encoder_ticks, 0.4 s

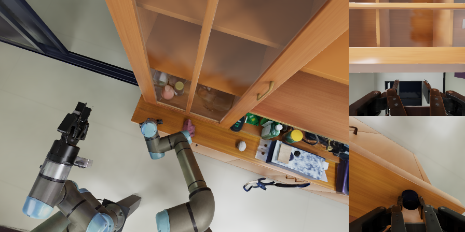R joints 127 -43 76 -144 -93 7, 588 282 -1, 30 17 -94, -50 87 0, 30. L joints 67 -127 113 -166 -67 -89, 434 379 682, 100 0 0, 0 0 -100, 45. Camera 338 52 1363, 24 8 -97, 33 -94 0
3488,1563,2915,412,988,2126,30,2812,604,3329,157,1285,1034,45

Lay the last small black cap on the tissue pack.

3464,1481,2943,463,1000,2101,0,2812,604,3329,157,1285,1034,45
